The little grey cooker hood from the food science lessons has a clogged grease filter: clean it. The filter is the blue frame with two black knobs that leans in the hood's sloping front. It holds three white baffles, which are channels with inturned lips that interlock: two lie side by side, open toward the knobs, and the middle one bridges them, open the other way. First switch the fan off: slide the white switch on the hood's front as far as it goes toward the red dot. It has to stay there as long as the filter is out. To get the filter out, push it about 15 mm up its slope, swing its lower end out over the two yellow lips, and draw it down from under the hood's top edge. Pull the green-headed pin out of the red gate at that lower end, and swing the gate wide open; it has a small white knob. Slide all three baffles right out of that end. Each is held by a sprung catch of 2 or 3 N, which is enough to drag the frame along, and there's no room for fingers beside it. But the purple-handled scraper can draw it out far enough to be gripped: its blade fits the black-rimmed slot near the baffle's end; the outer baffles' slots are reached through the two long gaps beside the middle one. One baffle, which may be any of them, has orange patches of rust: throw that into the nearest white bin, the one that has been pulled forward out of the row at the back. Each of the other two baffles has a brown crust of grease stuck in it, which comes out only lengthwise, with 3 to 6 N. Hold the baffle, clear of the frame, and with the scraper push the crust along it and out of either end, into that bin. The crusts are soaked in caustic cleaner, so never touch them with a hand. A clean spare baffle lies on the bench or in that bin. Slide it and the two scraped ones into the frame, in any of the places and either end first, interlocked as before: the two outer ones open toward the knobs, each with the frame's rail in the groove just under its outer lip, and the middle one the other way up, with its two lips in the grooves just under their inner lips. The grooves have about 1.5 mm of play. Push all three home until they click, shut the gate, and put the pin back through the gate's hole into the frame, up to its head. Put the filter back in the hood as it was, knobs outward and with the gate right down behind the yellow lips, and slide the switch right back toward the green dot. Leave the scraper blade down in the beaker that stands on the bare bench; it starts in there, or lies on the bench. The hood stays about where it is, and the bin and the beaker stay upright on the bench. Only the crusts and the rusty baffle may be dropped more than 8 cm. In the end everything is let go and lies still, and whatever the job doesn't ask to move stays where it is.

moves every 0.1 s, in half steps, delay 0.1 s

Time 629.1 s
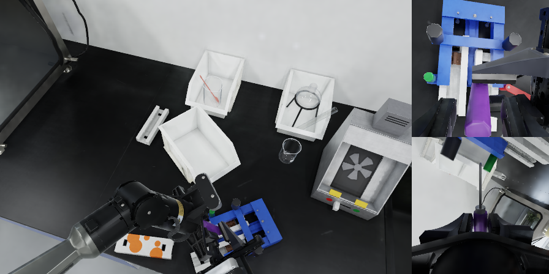C557 R505664292460512591420545460017 L502658289554584503537480409035

R500496500
R500496500
R500496500
R500496500 L483474499
L463450497
L456440496
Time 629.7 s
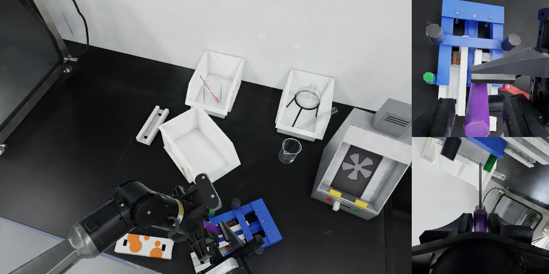C557 R505664292461512591420545460018 L501656288554584503536480409035

R517494507497504509490 L441472507506508504530
R534490514494508519490 L432512516509516509530
R546490518491512524490 L427540522511520513518
R551494519490512527490 L428558518509522514500
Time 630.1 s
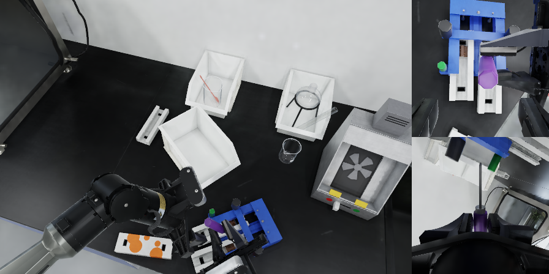C557 R509662294463510592416539462018 L491652291552585504531485406065

R550496517489512525490 L430564513506522513500
R552496516489512525490 L432566510508522510500
R535500511491508518490 L452548508504514507500
R537502511489508518490 L453548503504514505500
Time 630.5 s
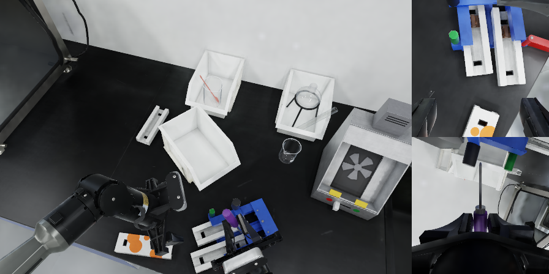C557 R516661296468509594410527467018 L482661293548588502521491403065

R541504510488508521490 L447552499504516505500
R551502513487510525490 L435564496504520507500
R537504509489508518490 L451550497502516506500
R537506509489508518490 L451550491502516506500
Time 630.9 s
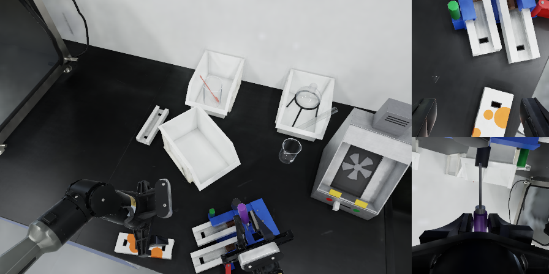C557 R523659298473508596405513472018 L472669293545589501510496401065

R541506510489510518490 L444554485500518506500
R549504509490512522490 L439562480500520506500
R539504508491510518490 L451550480497516505500
R534504506492508515490 L459544478497514503500
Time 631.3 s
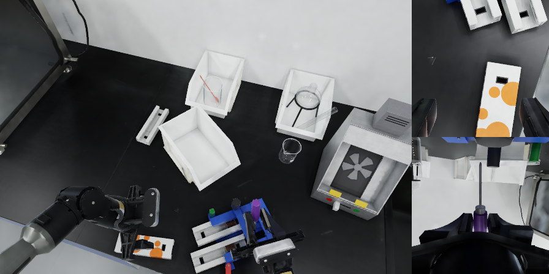C557 R530658300478508597403502477018 L464676292542591499499500400065

R529506505492506513490 L463538477497512503500
R528506503492506513490 L464538474495512504500
R524508503493506511490 L470534474492510503500
R520508504494504508490 L475530475492508503500
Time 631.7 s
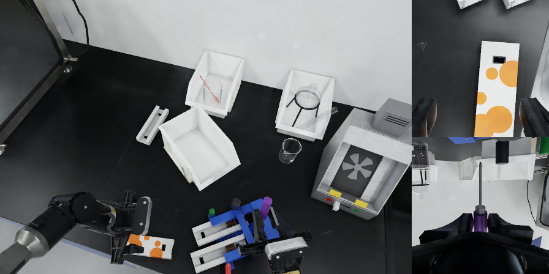C557 R534658300480508598402496480018 L460680291541591499493502400065

R518510503494504506490 L479528475492506501500
R515510501494504506490 L479526475492504501500
R513508502494502506490 L482524477490504501500
R515508501494502506490 L482524477490504501500
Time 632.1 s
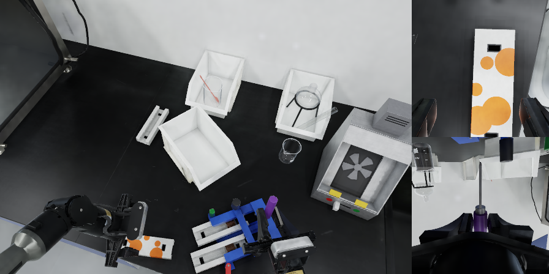C557 R536657300481508598402492482018 L457682290541591499490503401065

R515510501493502504490 L483524474490504501500
R511510501495502504490 L485522475490504501500
R507510502 L491518478488502502500
R504510501 L495514478488500502500
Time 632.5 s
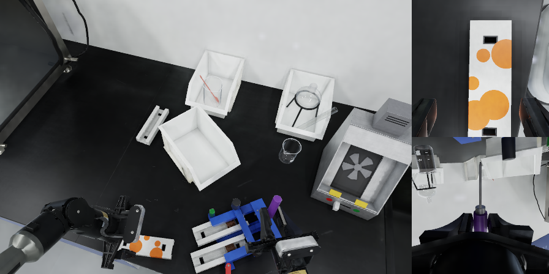C557 R537657301482508598402489483018 L455684290541591499487504401065

R504510501 L495514478488500502500
R504510501 L495514478488500502500
R504510501 L493514479488500502500
R504510501 L496512482490500501500
R503508501 L497510486490500501500
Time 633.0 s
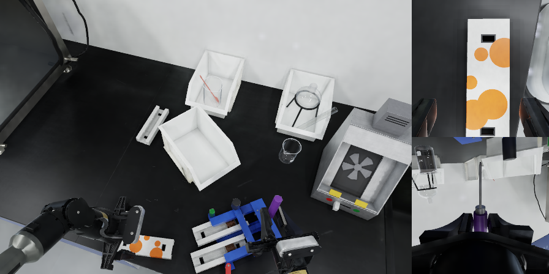C557 R538657301483509598402488484018 L455684289541591498487503401065

R500506500 L498508488492500501500
R500506500 L499504492494500500500
L500502494
hold
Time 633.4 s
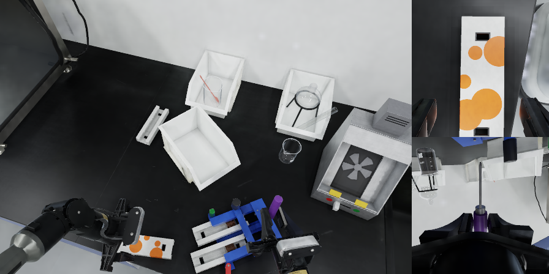C557 R538658301483510598402488484018 L455685288540591495487500401065

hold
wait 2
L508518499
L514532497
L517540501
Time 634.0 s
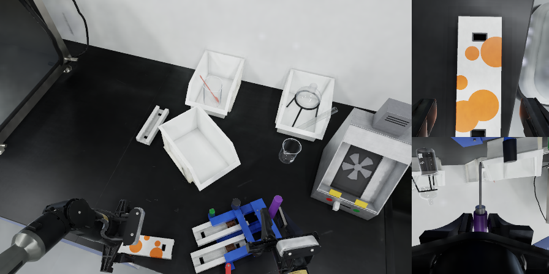C557 R538658301483510598402488484018 L455687287541591493488498401065

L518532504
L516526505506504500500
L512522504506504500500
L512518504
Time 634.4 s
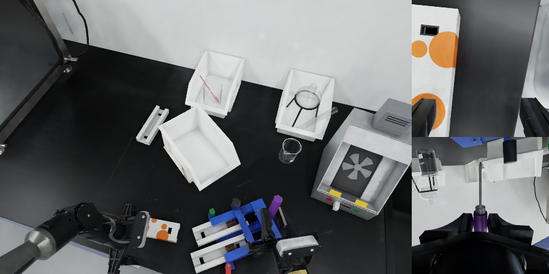C557 R538658301483510598402488484018 L457692286541591493488498401065

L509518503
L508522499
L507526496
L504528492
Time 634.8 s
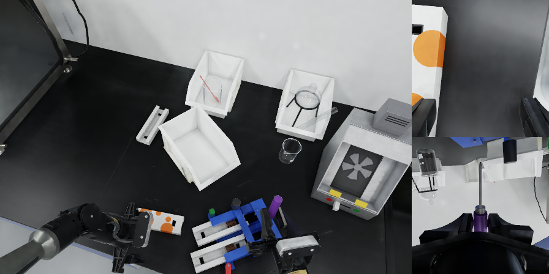C557 R538658301483510598402488484018 L459693288542591496488501401065

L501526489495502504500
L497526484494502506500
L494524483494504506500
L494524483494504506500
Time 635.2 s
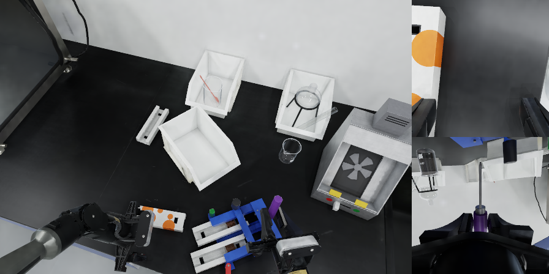C557 R538658301483510598402488484018 L460693289543590498489503401065

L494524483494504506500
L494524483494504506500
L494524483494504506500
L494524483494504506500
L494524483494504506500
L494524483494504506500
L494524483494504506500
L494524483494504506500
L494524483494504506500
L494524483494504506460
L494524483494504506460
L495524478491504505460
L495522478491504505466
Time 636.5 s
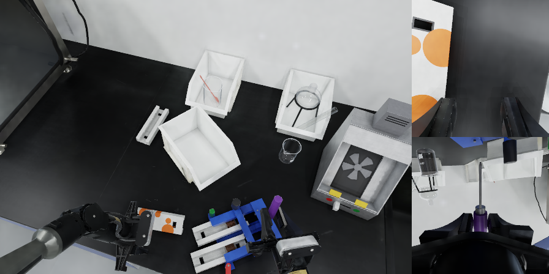C557 R538658301483510598402488484018 L460695288542591497489501401027

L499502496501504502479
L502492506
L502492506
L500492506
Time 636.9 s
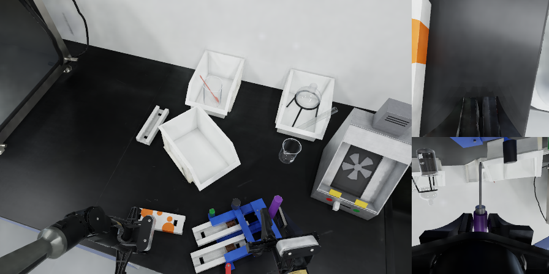C557 R538658301483510598402488484018 L459697286540591493488498401000

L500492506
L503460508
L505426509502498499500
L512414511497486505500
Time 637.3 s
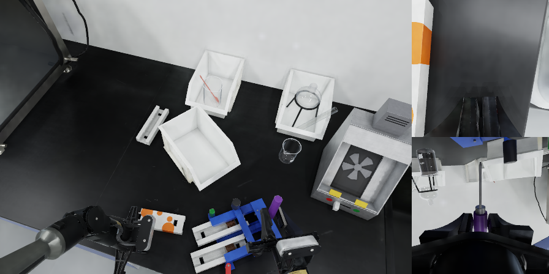C557 R538658301483510598402488484018 L460694287540591494487499401000

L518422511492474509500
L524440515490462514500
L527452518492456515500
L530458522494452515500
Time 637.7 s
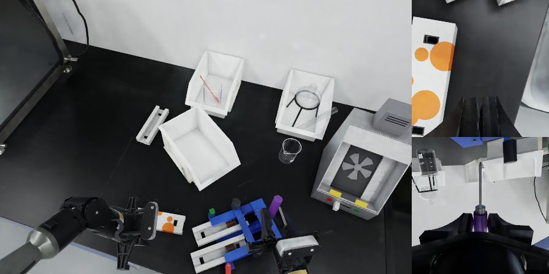C557 R538658301483510598402488484018 L463682288536593496499495400000

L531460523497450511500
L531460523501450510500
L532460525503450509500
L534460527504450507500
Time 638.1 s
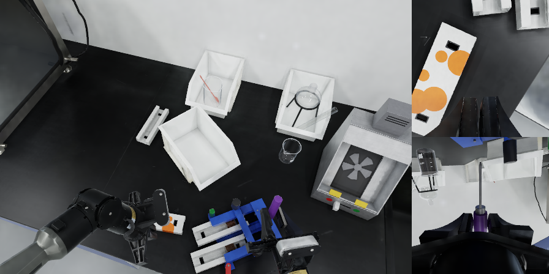C557 R538658301483510598402488484018 L468675290527596502528494404000

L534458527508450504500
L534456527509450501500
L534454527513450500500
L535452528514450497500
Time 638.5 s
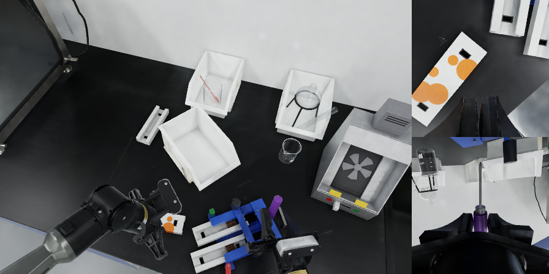C557 R538658301483510598402488484018 L473668292522597510553497415000

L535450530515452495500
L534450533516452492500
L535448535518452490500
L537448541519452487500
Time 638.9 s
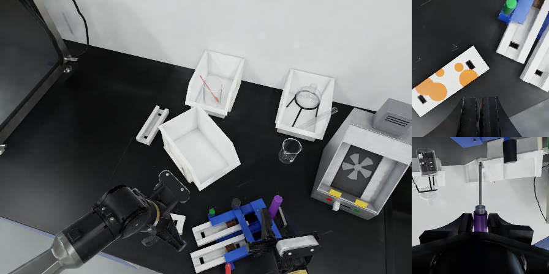C557 R538658301483510598402488484018 L478662293519596519571500430000

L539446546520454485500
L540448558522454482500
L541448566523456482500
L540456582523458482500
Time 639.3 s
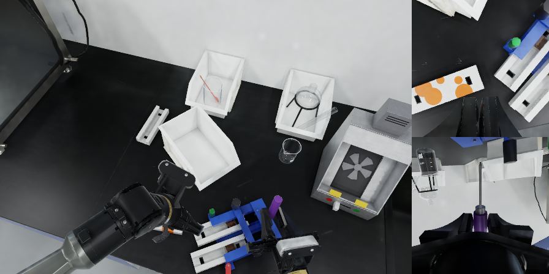C557 R538658301483510598402488484018 L484656298518594529587499451000

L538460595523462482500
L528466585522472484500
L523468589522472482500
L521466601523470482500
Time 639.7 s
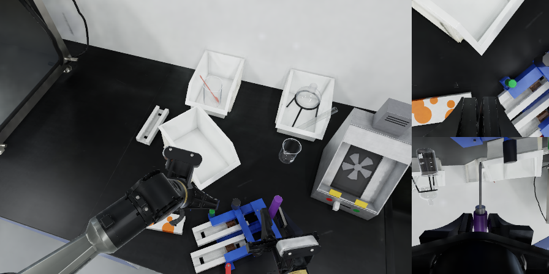C557 R538658301483510598402488484018 L490654307516591537595495470000

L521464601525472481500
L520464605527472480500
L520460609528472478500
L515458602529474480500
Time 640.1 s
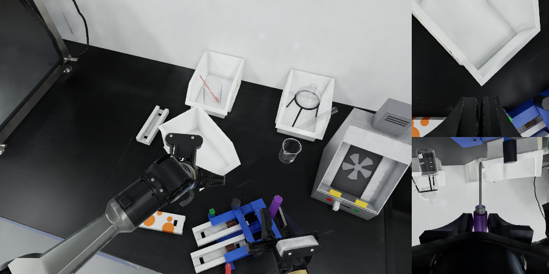C557 R538658301483510598402488484018 L493655319514589543599491486000

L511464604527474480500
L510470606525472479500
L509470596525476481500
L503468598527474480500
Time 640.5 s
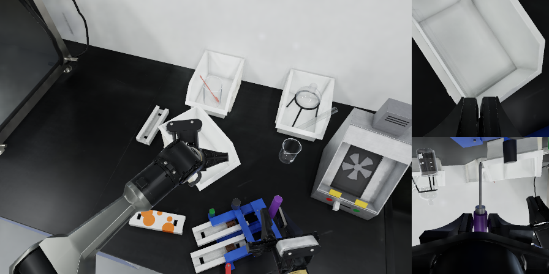C557 R538658301483510598402488484018 L495659333511587549599484504000

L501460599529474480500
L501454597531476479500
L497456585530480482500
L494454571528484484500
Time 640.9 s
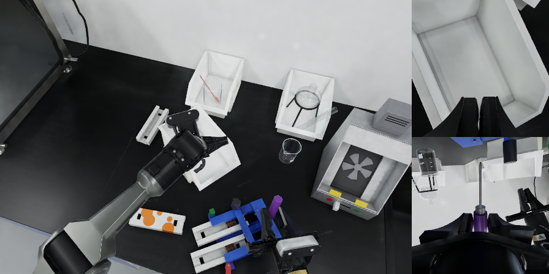C557 R538658301483510598402488484018 L496663344508584553596479519000

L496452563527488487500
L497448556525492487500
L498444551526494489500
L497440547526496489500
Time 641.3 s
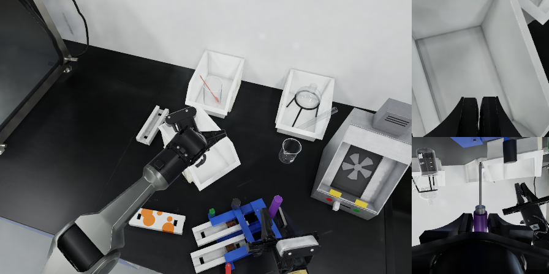C557 R538658301483510598402488484018 L495667348507584554594476525000

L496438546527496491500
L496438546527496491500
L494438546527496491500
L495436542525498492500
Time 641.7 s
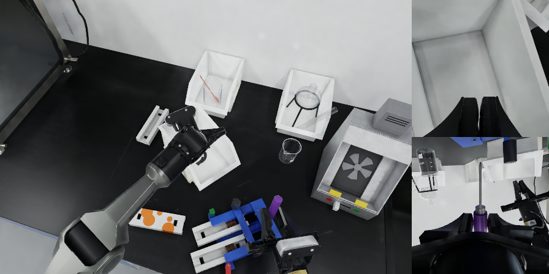C557 R538658301483510598402488484018 L495669351506583555592475529000

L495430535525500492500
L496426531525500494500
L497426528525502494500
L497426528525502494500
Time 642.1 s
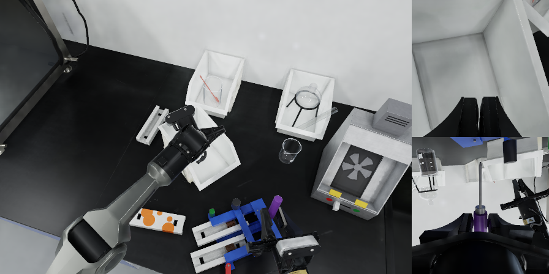C557 R538658301483510598402488484018 L495669352505583556592474530000

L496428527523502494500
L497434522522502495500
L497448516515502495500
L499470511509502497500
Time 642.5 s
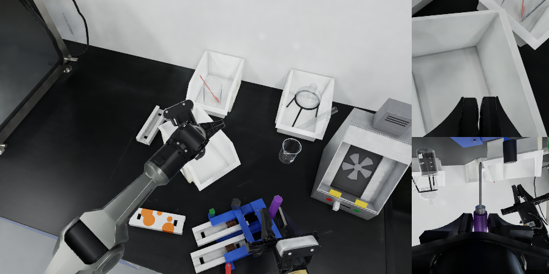C557 R538658301483510598402488484018 L495662355507578563591470527000

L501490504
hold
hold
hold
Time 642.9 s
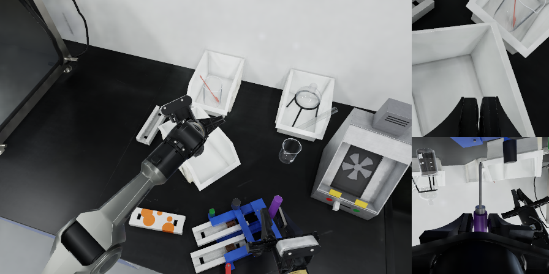C557 R538658301483510598402488484018 L495661356508576564591468526000

hold
L484500482495512510540
L468498466492524520540
L455496454490534527540
L451498449488536527536
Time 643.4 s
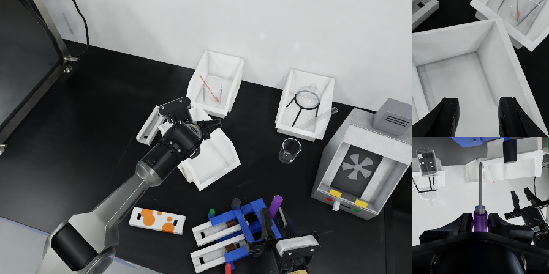C557 R538658301483510598402488484018 L490659352508579561596477518043

L451504441486538528522
L449510437486538528509
L450516432484540527500
L449522430483540525500
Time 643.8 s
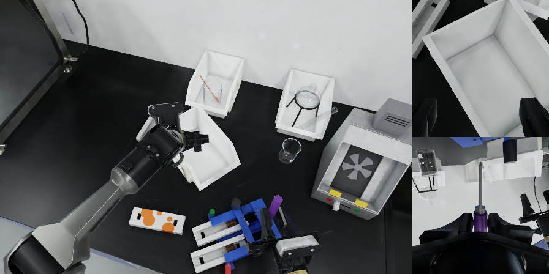C557 R538658301483510598402488484018 L482657344508583556600491500065

L467522450487528517500
L468528449486526515500
L464532442486528515500
L468534449485524513500
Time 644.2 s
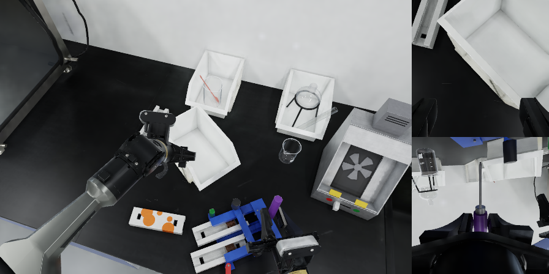C557 R538658301483510598402488484018 L473657333508586550598502480065

L467536446486526515500
L465540438484528516500
L468540443484524514500
L467544439482526515500
